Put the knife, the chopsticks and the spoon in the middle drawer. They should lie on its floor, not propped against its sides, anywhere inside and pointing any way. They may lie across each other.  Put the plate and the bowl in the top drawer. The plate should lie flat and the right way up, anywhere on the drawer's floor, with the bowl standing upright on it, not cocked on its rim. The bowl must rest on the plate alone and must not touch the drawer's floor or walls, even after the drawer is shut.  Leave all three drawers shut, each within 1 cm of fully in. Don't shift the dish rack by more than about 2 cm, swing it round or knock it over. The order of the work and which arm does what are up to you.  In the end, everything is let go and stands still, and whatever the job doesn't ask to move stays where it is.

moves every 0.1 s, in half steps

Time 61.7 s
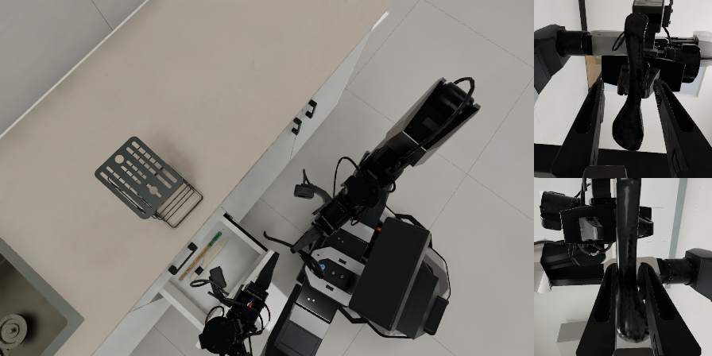C577 R511673248423510437506599509014 L503674247549514586508401511042

R502504499
hold
hold
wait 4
L504496521
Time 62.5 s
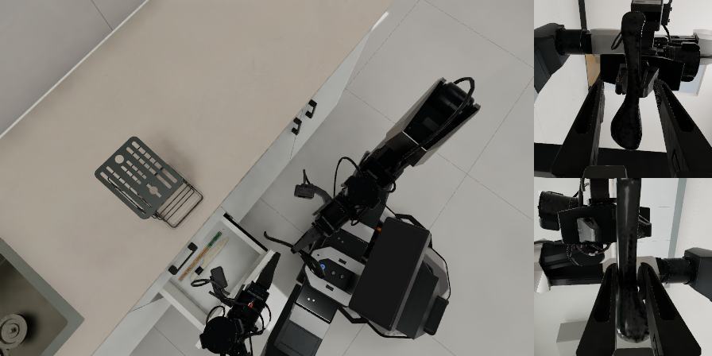C577 R511674248423511437506599509014 L503674247550514586508401511042

L509492540
L516498550
L524506546
L517508529
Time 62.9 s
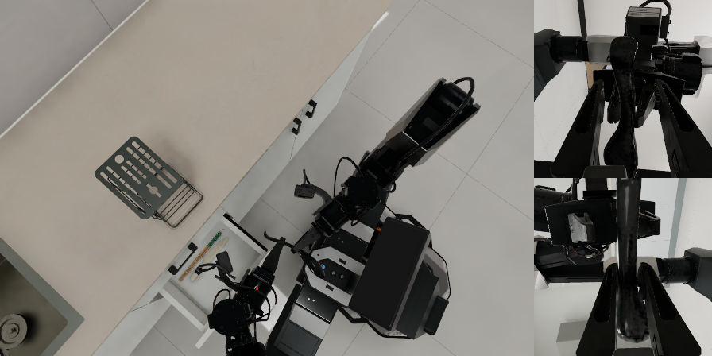C577 R511674248423511437506599510014 L507673255550514586509401511042

L509504513
L500502504500500500460
L499502503500498500460
L499502503499498498473
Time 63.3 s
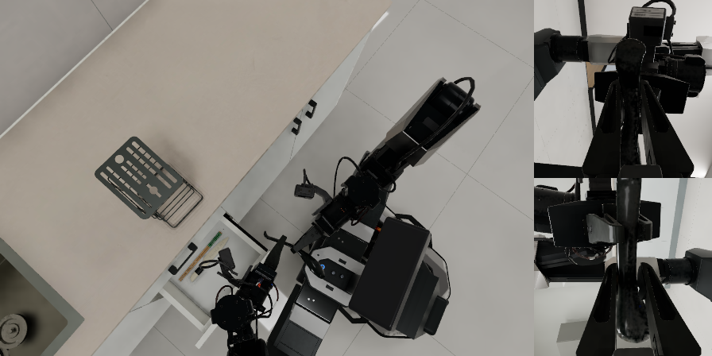C577 R511673248423510437506599509014 L507674256550514585509401511015

L501500502502500499486
L501498502503500501487
L501498502500500500487
hold
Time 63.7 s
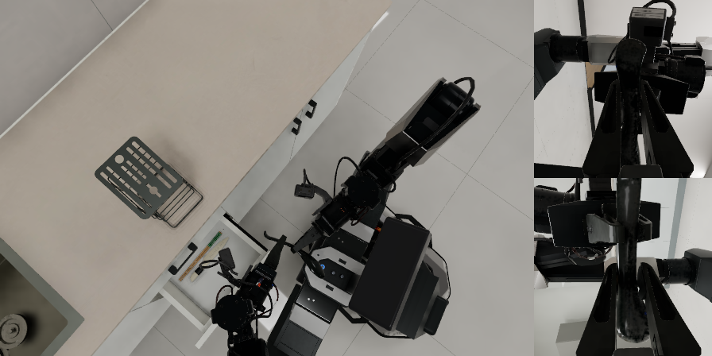C577 R511674248423511437506599510014 L507674256550514586508401511015

hold
hold
hold
R500500500500500500524
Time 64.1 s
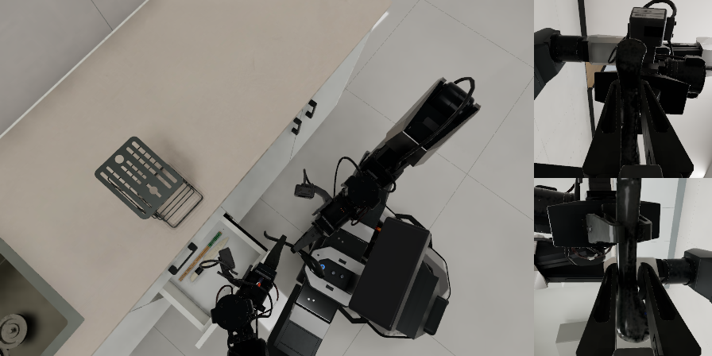C577 R511674248423511437506599510016 L507674256550514586508401512015

R500500500500500500524
R501498502498500501519
L497504499
R522496520 L480510479495496498490
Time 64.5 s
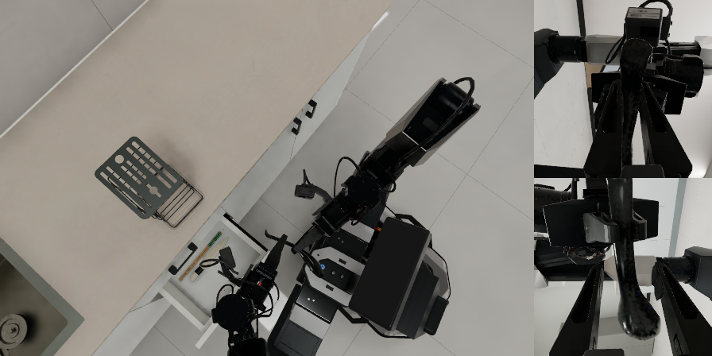C577 R511674248424511436506599509037 L508673257550513585508401511014

R541494537502500499500 L464516460491494496490
R570486558504500498500 L449550470475482490490
R586476573502500499500 L445582490461472484490
R587470574 L445606497452468480490
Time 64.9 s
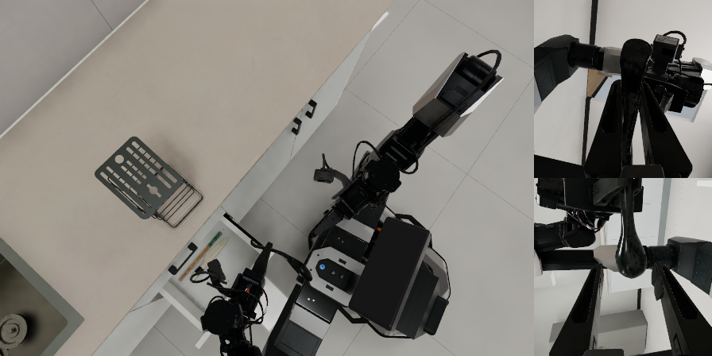C577 R523675257424517437510598514037 L500680253542523588501403524013

R580468569495500503500 L442614496450466481490
R563474553 L440616492451462482490
R550474540495500503500 L440616488452462484490
R525476519 L439618482451462487490
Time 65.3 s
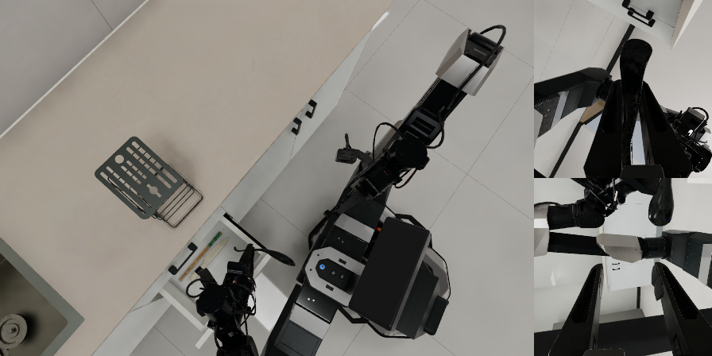C577 R535673268424518438512598514037 L488702252524548585480417552013

R512482505 L435618479452460489490
R503490501 L435616475453458492490
R500494500 L434616473454458494490
R498494501 L434616467453458497490
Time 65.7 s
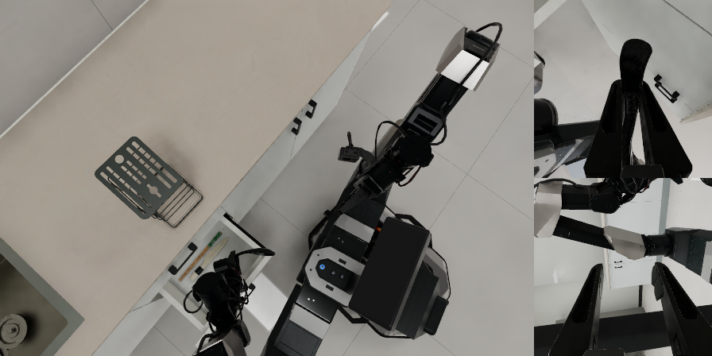C577 R537671269424517437511599513037 L474728247501575566456441568013

R498494501 L432618463455458500490
R498496501 L429618458455458505490
L430620455456458507490
L429620453459458512490
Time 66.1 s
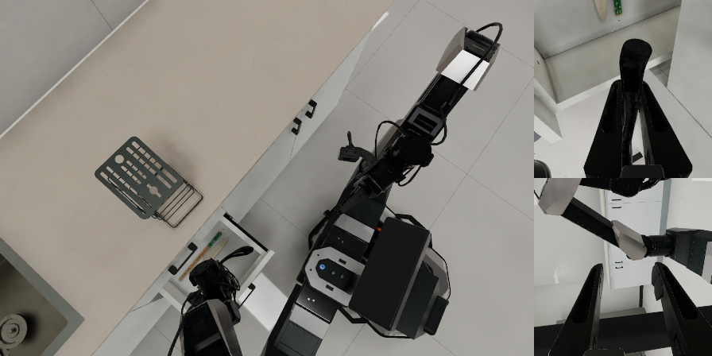C577 R536671269424516437511599513037 L459751239480590538438459566013

L430624450461458516490
L450630460471470510490
L468634473480482506490
L486636482490490503490
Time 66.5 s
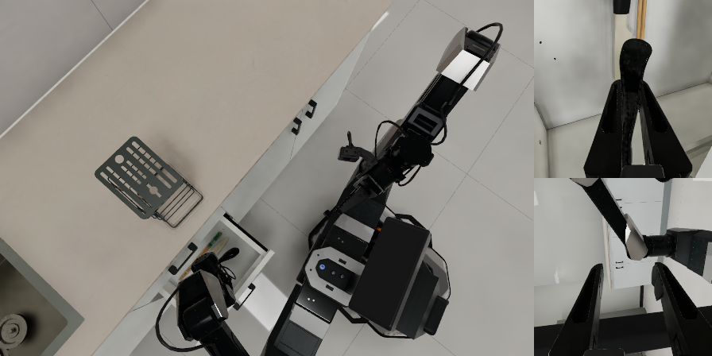C577 R536671269424516437510599513037 L450775233468593517429465561013

L497634490
L502620490
L500606491
L498576492
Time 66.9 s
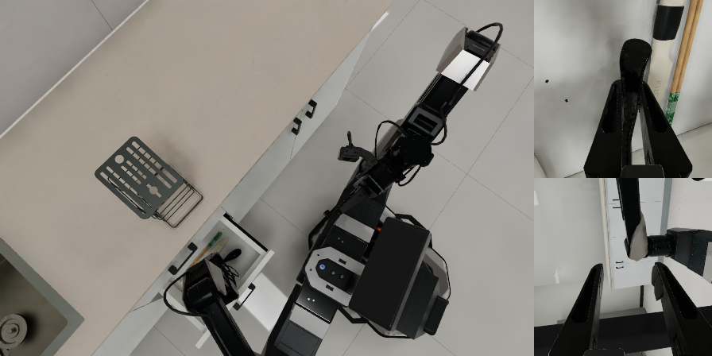C577 R536671269424516437510599513037 L450797232468594515428466561013

L498554496
L496528497
L497510499
L498502496
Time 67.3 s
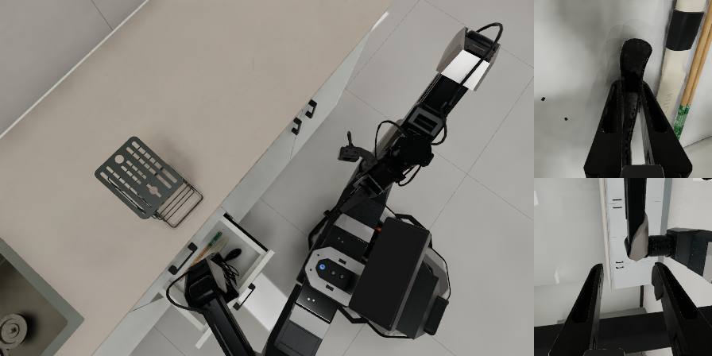C577 R536671269424516437510599513037 L450801233468593516428465560013

L500502496
L500502496
L500502496
L500502496
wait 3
L499502498499500498514
L500500500499500498512
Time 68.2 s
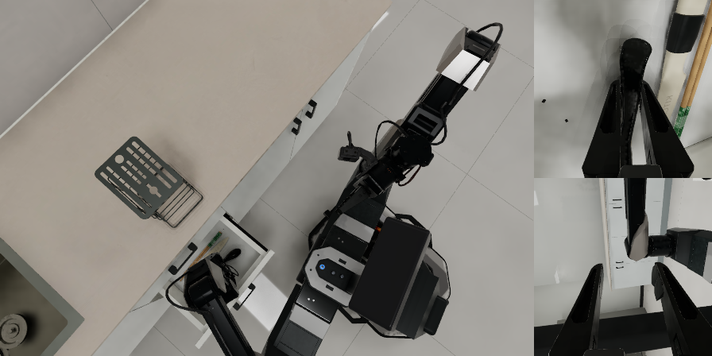C577 R536671269424516437510599513037 L449802232468593516428465560019

L500498500500500500509
hold
L503474501500500500506
L501452502500500500506
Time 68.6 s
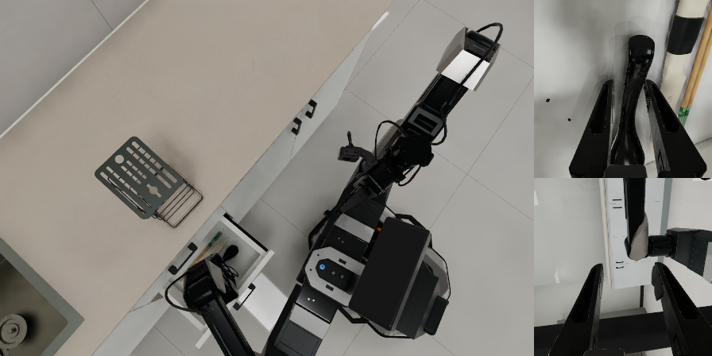C577 R536671269424516437510599513037 L450800231468594515428466560028

L500418504
L497394508
L500376504
L502368504
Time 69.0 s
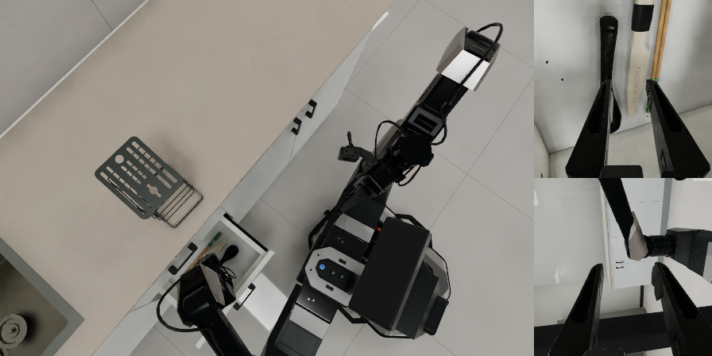C577 R536671269424516437510599513037 L449780231469594514427466560029

L514372493499500503500
L526380485
L537402476496500502500
L540422473496498505500
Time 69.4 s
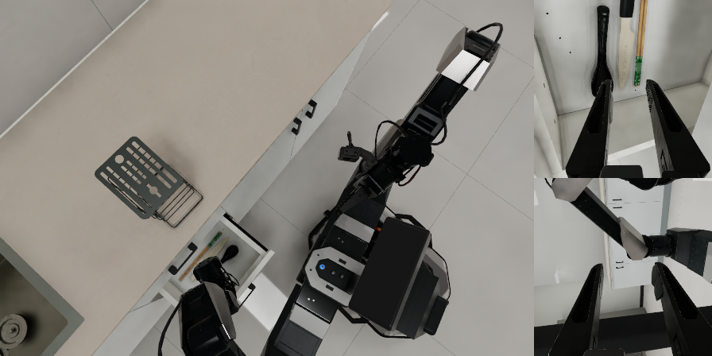C577 R536671269424516437510599513037 L454759227467593512427466559029

L534444478
L531460482498502501500
L516476492
L508490498
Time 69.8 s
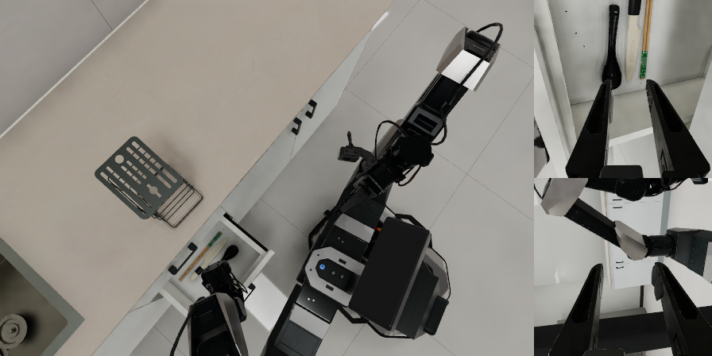C577 R536671269424516437510599513037 L459753224466593511427467560029

L501496502
hold
hold
L522498482496498502486
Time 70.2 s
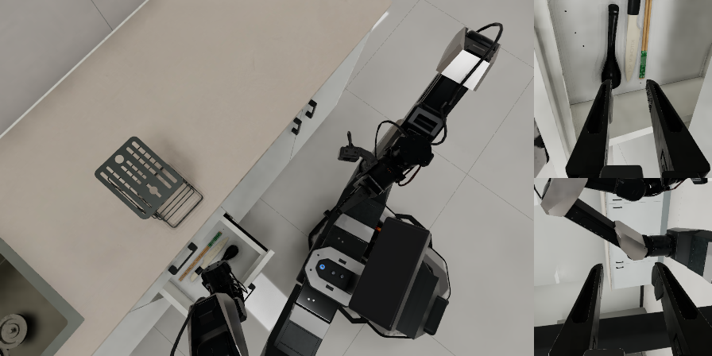C577 R536671269424516437510599513037 L459753224466593510427467560027

L545496466496498505486
L578496442492500506492
L597496426490498507500
L602512423488502506500
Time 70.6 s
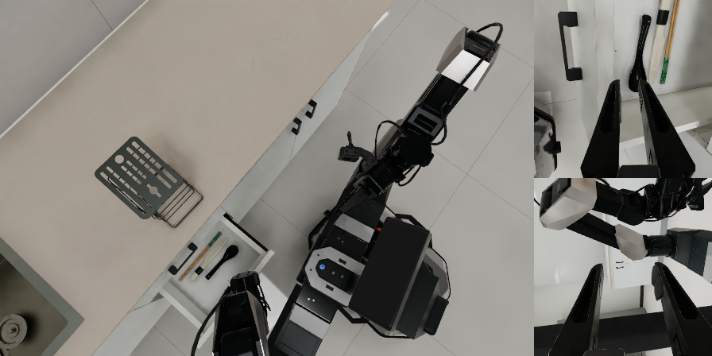C577 R536671269424516437510599513037 L474753212461592504425466557016

L593528428488504506500
L555560454490504503500
L521580480494506501500
L492584497
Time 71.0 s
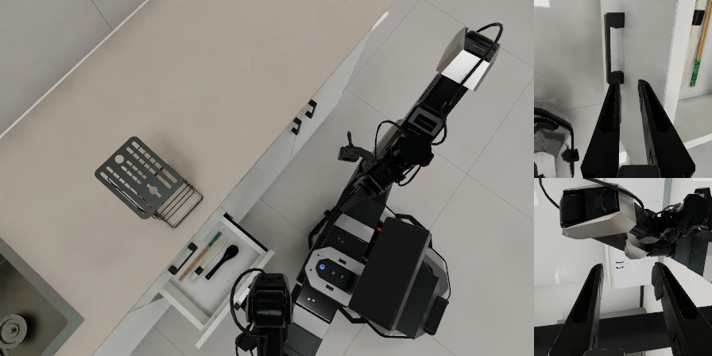C577 R536671269424516437510599513037 L483764206459591501428467560016

L484578504
L467550519
L456522533
L435506553510498506500
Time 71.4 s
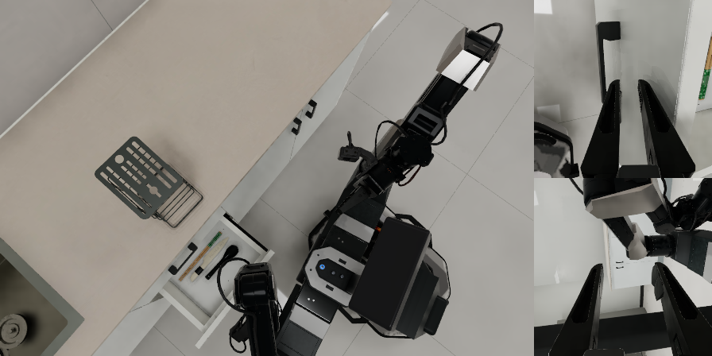C577 R536671269424516437510599513037 L478772208459591500428468562016

L422502567518498513500
L405500582530496523500
L393496599537496528500
L393494599536496527500
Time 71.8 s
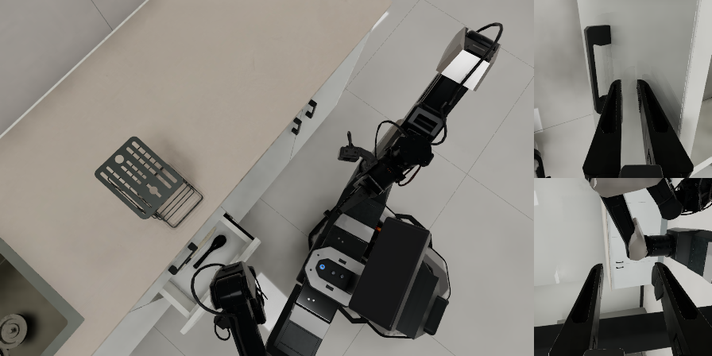C577 R536671269424516437510599513037 L464774218451587508433456560014

L400494594534498523500
L403496588531500520500
L404496585528500519500
L413494576524500517500
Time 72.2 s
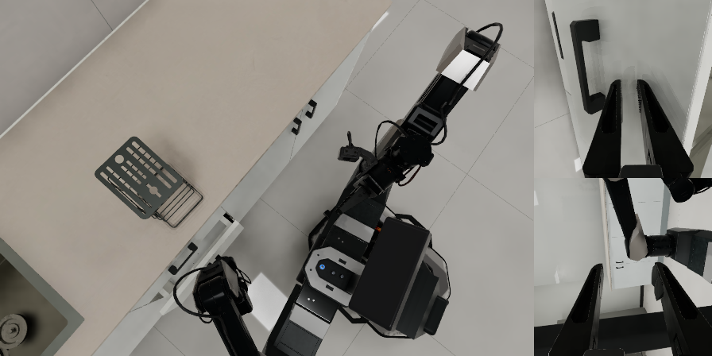C577 R536671269424516437510599513037 L445775235440576524442437552015

L424492566521500514500
L442492550513500509500
L456492538509498504500
L474492524
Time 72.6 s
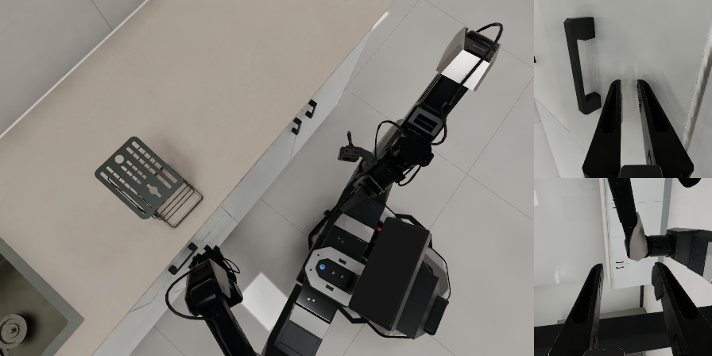C577 R536671269424516437510599513037 L437775242436572528444432548015

L487492514
L491490509
L491490509
L491490509
L491490509
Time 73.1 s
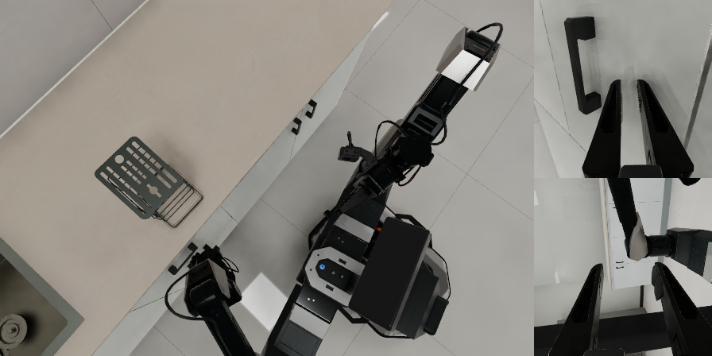C577 R536671269424516437510599513037 L436775243437572528444432548015

L493492508
L493492508
L508484494502500499500
L526476480498500496500
L552468458494500492540
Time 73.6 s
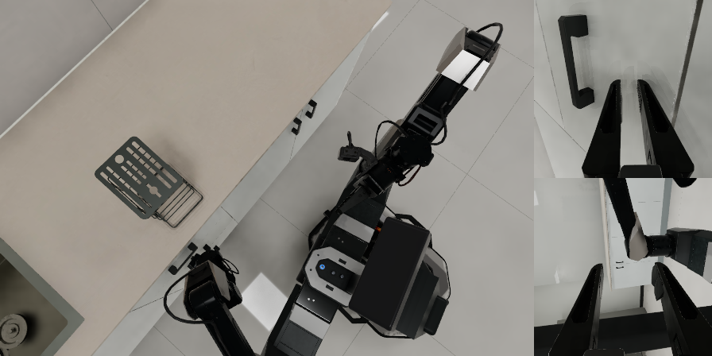C577 R536671269424516437510599513037 L436772243436571529444431546015

L574470442488502486540
L578476438484502486531
L569476442484502486512
L557484453486502487500
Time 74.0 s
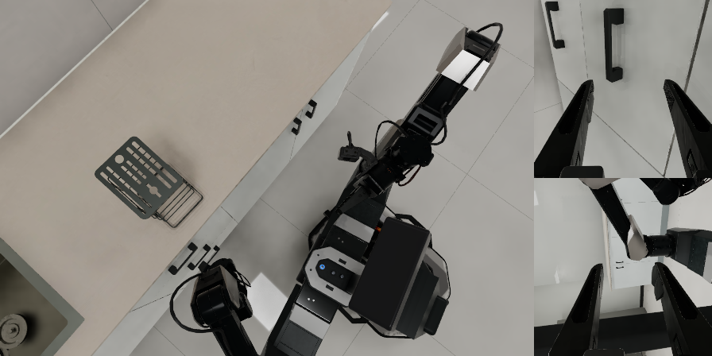C577 R536671269424516437510599513037 L449765233443578525438439550059

L544486462488502490500
L526496476493502495500
L515502486494502496500
L510506488495500498500
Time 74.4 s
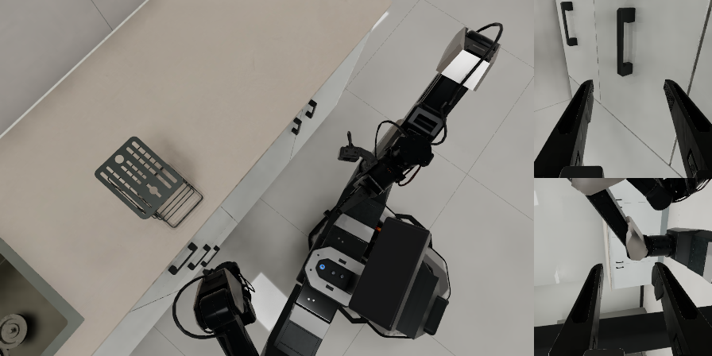C577 R536671269424516437510599513037 L453763230445580523437442551060

L509506491
L509506491
L509506491
L507506492
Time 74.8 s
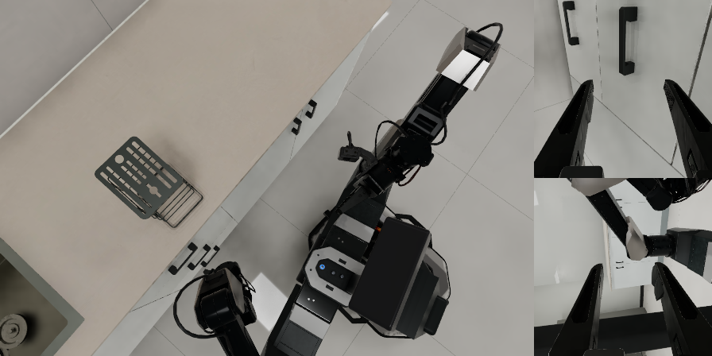C577 R536671269424516437510599513037 L453763230445581523437442552060

L504504494
L503502496
hold
hold
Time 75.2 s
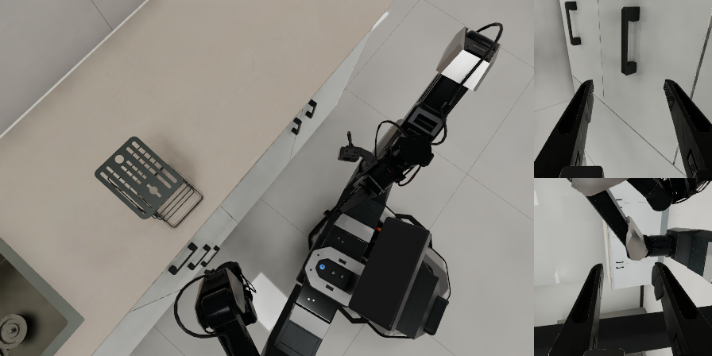C577 R536671269424516437510599513037 L454763229446581522437443552060

hold
hold
hold
hold
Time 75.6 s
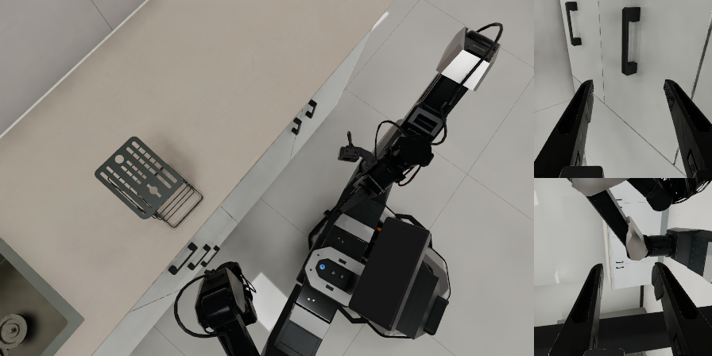C577 R536671269424516437510599513037 L454764229446581522437443552060

hold
hold
hold
hold
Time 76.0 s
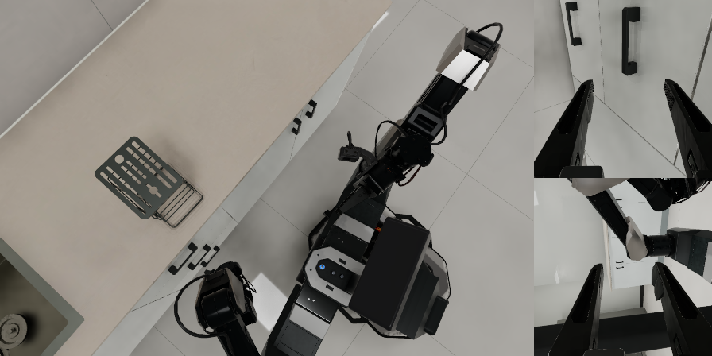C577 R536671269424516437510599513037 L454764229446581522437443552060

hold
hold
hold
